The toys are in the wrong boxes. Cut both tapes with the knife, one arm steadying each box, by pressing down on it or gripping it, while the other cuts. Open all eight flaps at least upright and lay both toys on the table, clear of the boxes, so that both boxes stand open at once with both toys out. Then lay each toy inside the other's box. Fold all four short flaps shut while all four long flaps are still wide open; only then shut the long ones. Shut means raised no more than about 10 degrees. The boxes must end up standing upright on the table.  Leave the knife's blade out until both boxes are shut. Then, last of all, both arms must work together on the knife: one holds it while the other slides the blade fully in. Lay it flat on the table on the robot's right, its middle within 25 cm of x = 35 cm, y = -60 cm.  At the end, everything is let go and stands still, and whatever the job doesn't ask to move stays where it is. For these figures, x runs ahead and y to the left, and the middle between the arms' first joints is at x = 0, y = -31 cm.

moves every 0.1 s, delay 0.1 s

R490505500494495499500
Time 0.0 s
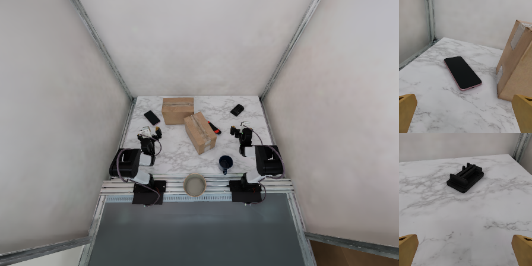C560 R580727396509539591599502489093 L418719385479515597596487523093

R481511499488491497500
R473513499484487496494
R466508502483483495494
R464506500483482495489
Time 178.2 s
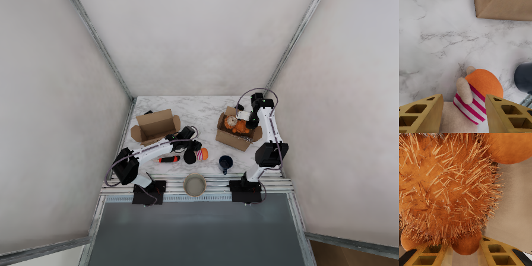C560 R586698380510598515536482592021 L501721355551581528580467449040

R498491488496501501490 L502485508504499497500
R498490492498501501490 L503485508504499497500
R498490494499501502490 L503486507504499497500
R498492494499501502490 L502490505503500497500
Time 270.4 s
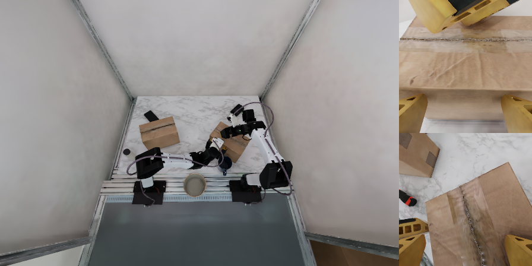C560 R544702370439574528574540554078 L538712354556539573580499440072

R508471505495500498500
R505475509
R504488507
R503502502497499499500
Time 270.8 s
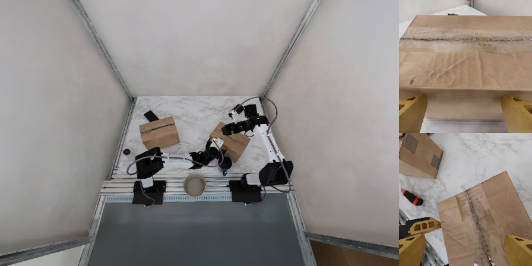C560 R544694370440575527574541553078 L538712354556539573580499440072

R503505502497500499500
R502504505
R502503505
R502503505
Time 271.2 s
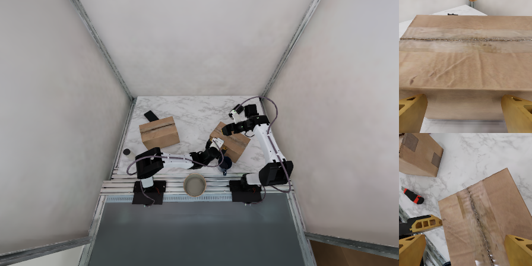C560 R545694369440576525575542552078 L538712354556539573580499440072

R502500504
R501498503
R500497502
hold
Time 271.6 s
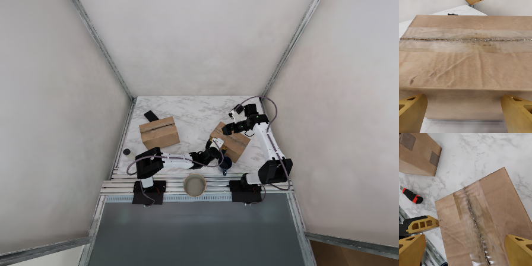C560 R545695370440577524575542552078 L538712354556539573580499440072

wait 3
L493500492500500502500
L486499483
L473505484495502509500
L462506486491503514500
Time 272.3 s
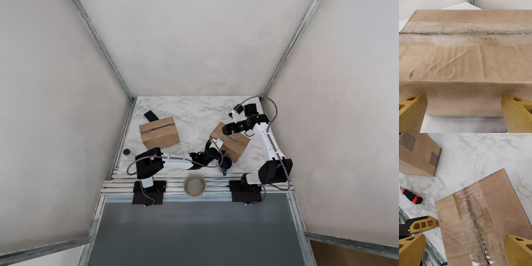C560 R545695371441577524575542552078 L536715353555541573579501439072

L454501493486504516500
L449506495482506518500
L457512497484505516500
L457510497484505515486
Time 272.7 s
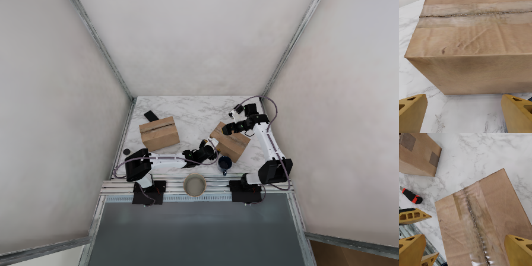C560 R545695371441577524575541552078 L525713352552554567578504437072

L457504497484506514486
L451494502484505513492
L461488502488505509500
L465483501489506508483
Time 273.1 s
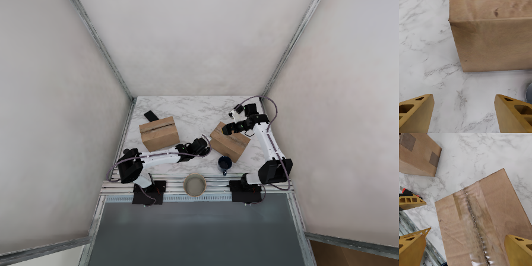C560 R545695371441577524575541552078 L512716355544569557577504436058

L465482501489508509484
L458479506488507510491
L465479503491506508500
L464480500491507508484
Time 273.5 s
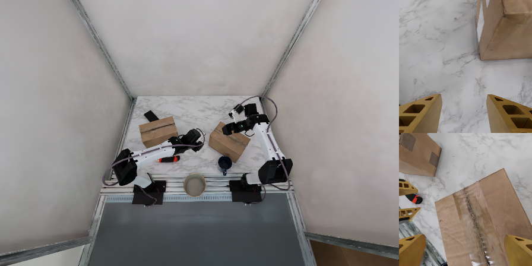C560 R545695371441577524575541552078 L502713360539577550576503435042

L462482498490508509484
L456480502489507509491
L463480501491506507500
L464483498490507507484
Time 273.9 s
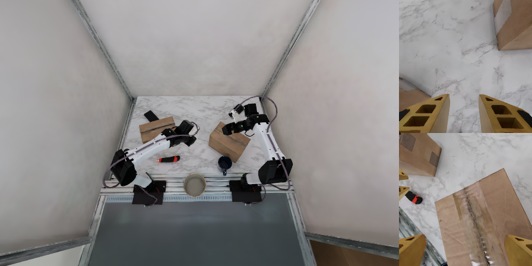C560 R545695371441577524575541552078 L491710365534584543575504434027

L463485496489508508484
L457484501489507509492
L465489498490506508500
L466494497488507508489
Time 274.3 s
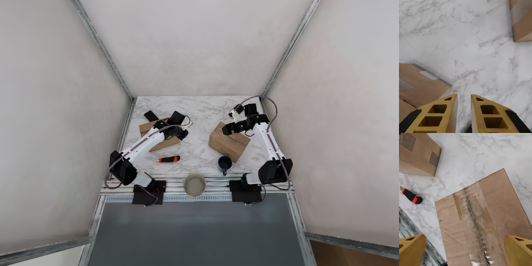C560 R545695371441577524575541552078 L479704370529587539574505433011

L464496496487507508489
L458493501487506508500
L468493496489506506500
R486498498501495497500 L468495492488507505500
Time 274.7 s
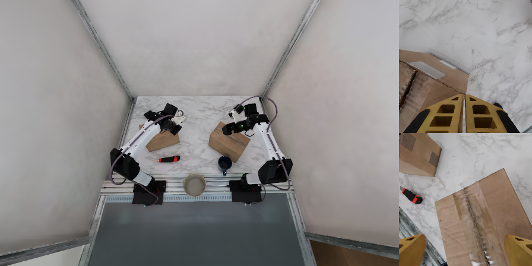C560 R545695371441577524575541552078 L468702375523592533574505433000

R473497496502490495500 L466497491487508505500
R462496494502487493500 L458496495486507505500
R471498493501490494500 L468496492488506504500
R473502493500492493495 L469497488488506504500
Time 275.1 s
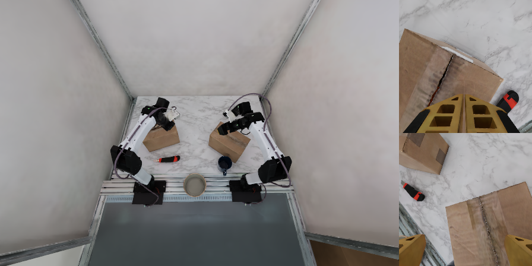C560 R537693370441578521570536561078 L456701379519595527572505431000

R471505493500492492495 L467497486487507504500
R462506491500489491500 L460496490486506504500
R471506492499491493500 L467497490488504503500
R473507492499492493495 L470498490489504503500
